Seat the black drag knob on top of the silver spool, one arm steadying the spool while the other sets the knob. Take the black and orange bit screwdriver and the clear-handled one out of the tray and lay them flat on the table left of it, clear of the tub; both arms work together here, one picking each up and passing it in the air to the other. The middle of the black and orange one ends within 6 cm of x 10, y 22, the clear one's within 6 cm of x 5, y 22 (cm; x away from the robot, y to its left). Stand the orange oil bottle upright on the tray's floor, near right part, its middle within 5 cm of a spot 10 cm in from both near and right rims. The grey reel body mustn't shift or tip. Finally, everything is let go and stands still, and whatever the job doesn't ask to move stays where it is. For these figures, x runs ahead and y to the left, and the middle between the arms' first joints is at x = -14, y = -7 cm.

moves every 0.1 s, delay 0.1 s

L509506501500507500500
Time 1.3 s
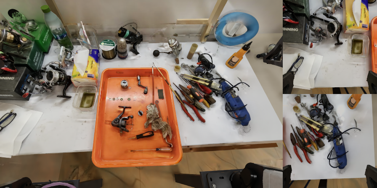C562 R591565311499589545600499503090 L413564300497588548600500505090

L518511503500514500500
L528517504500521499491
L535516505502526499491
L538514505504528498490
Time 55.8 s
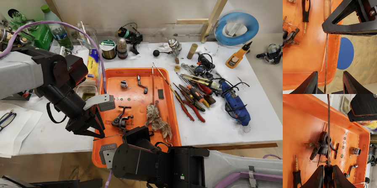C562 R491614276452568556483431570011 L475608274556572458520440423030

R503503500
R503503500
R503503500
R503503500
R503503499
R502502499
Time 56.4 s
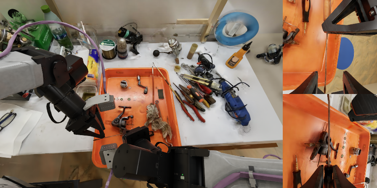C562 R491615276453568556483431570011 L475608274556572458520440423030

hold
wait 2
L505506499
L509511499
L510512499
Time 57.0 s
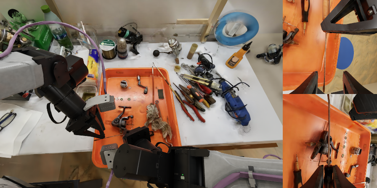C562 R492615275453568556482431570011 L475608273555572458519440423030

L510513502
L509513504
L509512504
L507510505
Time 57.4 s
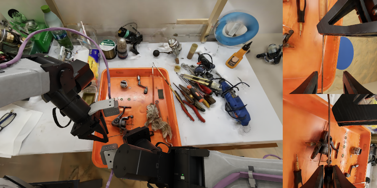C562 R492615275453568556482431570011 L477611271555572457518439423030

L507510505
L507511504
L508512502
L507511502
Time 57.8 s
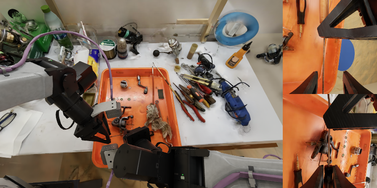C562 R492615275453569556482431570011 L479613270555572457518440422030

L506508504
L504506506
L503505506
L503505505
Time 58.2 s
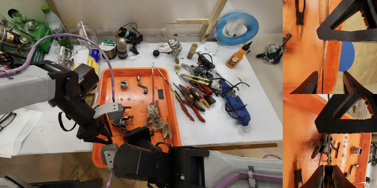C562 R492615275453569556482431570011 L480614270555572458519440422030

L503505505
L502505504
L501504502
L500503501
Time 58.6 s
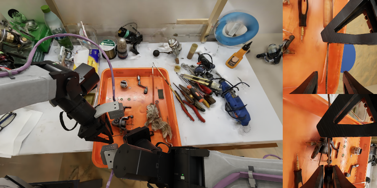C562 R492615275453569556482431570011 L480615271556572459519440422030

hold
hold
hold
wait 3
L500500500500500500470
